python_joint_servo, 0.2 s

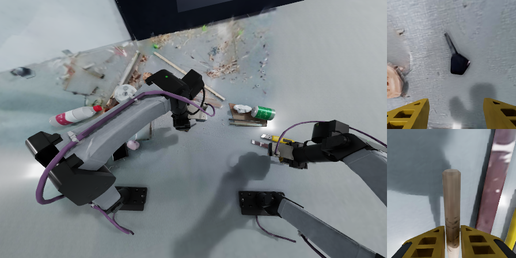R joints -27 83 47 -57 0 -104, 188 -405 52, -4 2 -100, 98 -22 -4, 11. L joints -39 124 112 -75 0 46, 334 41 111, 4 -3 -100, -99 -10 -3, 49. Camera 160 -15 571, 28 3 -96, 3 -100 -2
right.servo_j([-0.466, 1.441, 0.823, -0.995, 0.002, -1.812])
right.gripper.move(0.011)
left.servo_j([-0.676, 2.160, 1.949, -1.312, 0.007, 0.798])
left.gripper.move(0.049)

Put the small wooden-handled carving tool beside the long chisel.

right.servo_j([-0.476, 1.455, 0.763, -0.895, -0.001, -1.823])
right.gripper.move(0.005)
left.servo_j([-0.687, 2.206, 1.887, -1.256, 0.003, 0.822])
left.gripper.move(0.050)
